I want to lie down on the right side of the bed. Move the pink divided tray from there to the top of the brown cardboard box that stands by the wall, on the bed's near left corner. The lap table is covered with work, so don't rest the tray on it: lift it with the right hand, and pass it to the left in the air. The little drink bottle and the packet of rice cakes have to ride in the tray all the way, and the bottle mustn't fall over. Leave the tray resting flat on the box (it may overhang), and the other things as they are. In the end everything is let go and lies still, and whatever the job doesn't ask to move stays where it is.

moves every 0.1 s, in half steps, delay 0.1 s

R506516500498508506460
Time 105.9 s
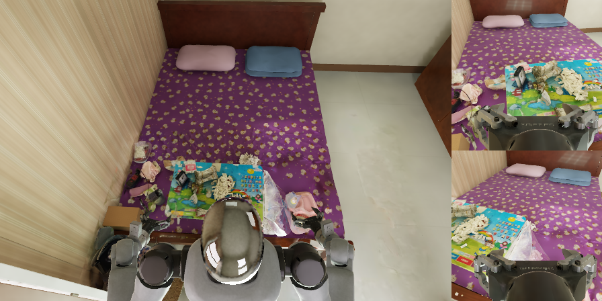C556 R590802364478556580596498528102e586760220 L424799363522554581596501473102e422751217

R510532503497516512460
R516550503495526518460e482506499
R518560503492530522460e484506499
R516570499490530521471
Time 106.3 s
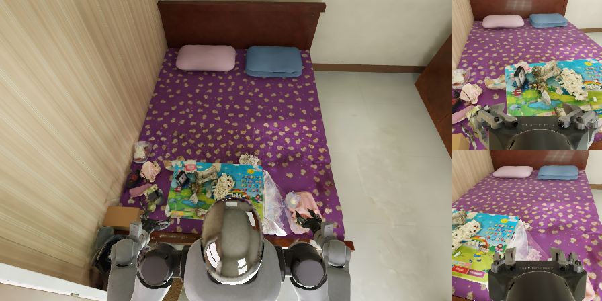C556 R593809365484556581599508514054e582762221 L424799363522554581596501473102e422751217

R520568503492532522484
R518564505494532522500e475520508
R518564505494532522500e487514509
R516568499492530522500
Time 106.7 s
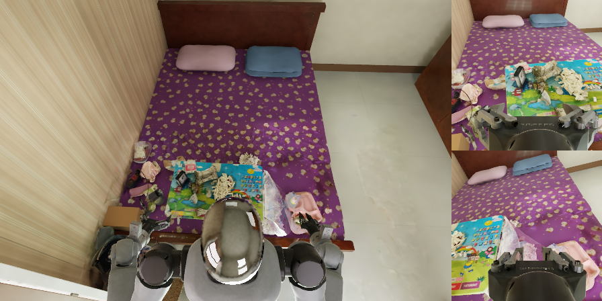C556 R596822365495558581597523490032e575767223 L424799363522554581596501473102e422751217

R518568503492532522500
R520566505492532522500e477528520
R518564505494532524500e491522519
R518566501492530522500
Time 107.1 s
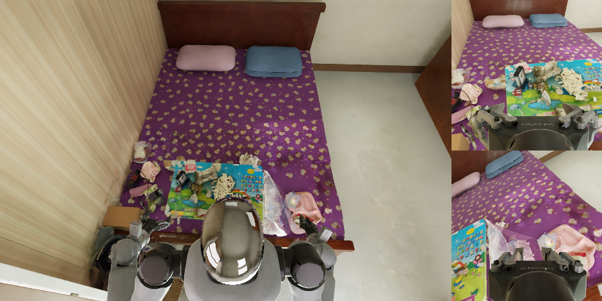C556 R599835366504562578587537466032e569773227 L424799363522554581596501473102e422751217

R518566503492530522500
R518564505494532522500e480528531
R522566506494534522500e492522528
R516568503492530522500
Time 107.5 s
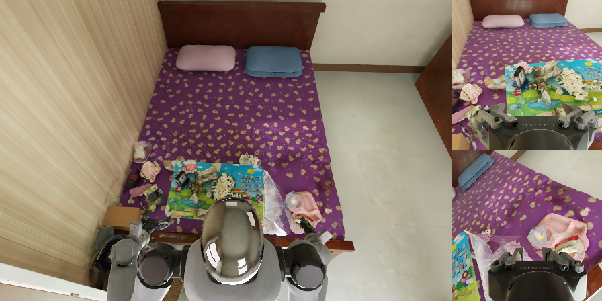C556 R603847367512567574569547446032e563779233 L424799363522554581596501473102e422751217

R518566505492530522500
R520566503492532522500e492526535
R522564506494532522500e506522532
R520566503493530520500
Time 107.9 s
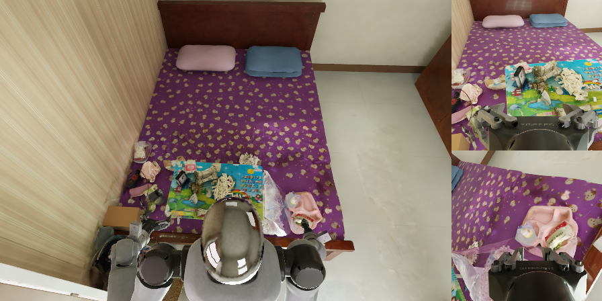C556 R606860369517572567546554430032e560784241 L424799363522554581596501473102e422751217

R520566505493532520500
R518564505494532522500e505522538
R520566503494532522500e518520535
R512542499495516512500
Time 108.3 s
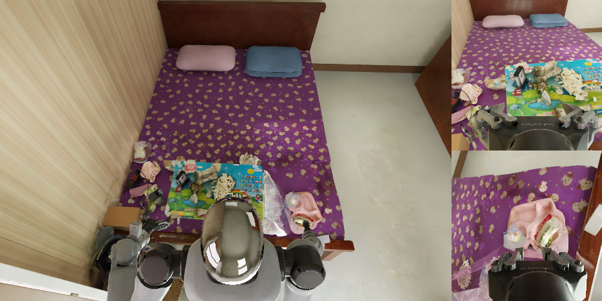C556 R610872370520578559520556419032e559789249 L424799363522554581596501473102e422751217

R508534503495514510500
R514538503495520512500e527510520
R512540505497520514500e537506517
R508526499496508506500
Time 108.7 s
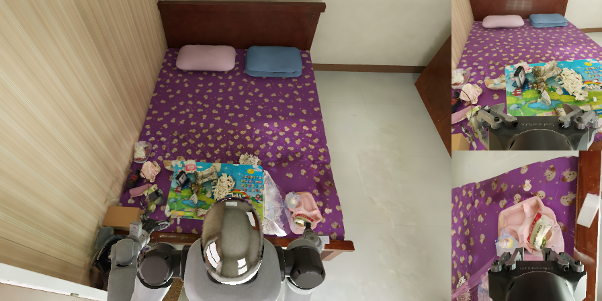C556 R612880371521581554503555416032e562791253 L424799363522554581596501473102e422751217

R506520500498506506500
R506520502498508506500e534500502
R508522499498510506500e546496499
R504518498496506504500
